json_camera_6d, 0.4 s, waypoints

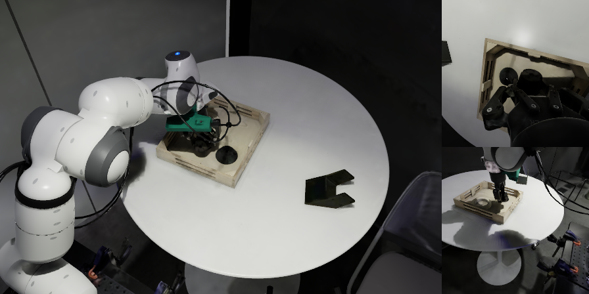R -55 -13 1467, 18 69 71, -96 -3 27, 61. Camera 1220, 0 -61 -80
{"arm": {"position": [-0.055, -0.013, 1.467], "rotation": [-0.212, 0.726, -0.654, -0.961, -0.035, 0.273], "gripper": 0.061}}

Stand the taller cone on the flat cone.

{"arm": {"position": [-0.023, -0.015, 1.469], "rotation": [0.092, 0.387, -0.918, -0.956, 0.293, 0.028], "gripper": 0.022}}
